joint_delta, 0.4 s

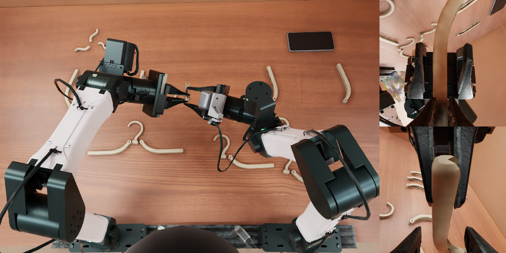R joints 24 104 38 56 -46 -36, 343 30 172, 34 93 -13, 85 -25 46, 39. L joints -12 93 70 -41 54 -85, 323 45 212, 7 -85 -52, 86 -21 47, 11. Camera 13 11 930, 31 3 -95, 0 -100 -3

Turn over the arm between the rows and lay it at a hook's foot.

R500500500496500500496 L500501500500500500489
